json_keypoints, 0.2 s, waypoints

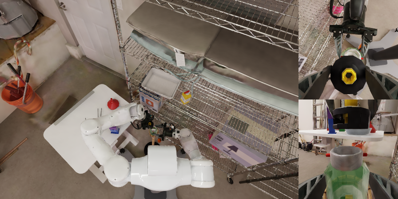R 372 22 -69, 19 98 -11, 98 -19 0, 62. L 385 55 29, -5 -39 -92, -99 11 0, 60. Camera -100 42 1297, 49 1 -87, 1 -100 -1
{"right": {"points": [349.2, -95.4, -55.7, 331.3, 29.4, -69.5, 411.9, 14.0, -69.2]}, "left": {"points": [390.6, 101.2, 139.4, 345.3, 59.0, 29.1, 424.8, 50.2, 28.8]}}

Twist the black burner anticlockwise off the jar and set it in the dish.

{"right": {"points": [349.0, -95.3, -55.5, 351.7, 25.6, -69.4, 391.5, 17.9, -69.3]}, "left": {"points": [402.7, 124.3, 144.9, 377.0, 80.0, 34.6, 415.8, 75.3, 34.4]}}
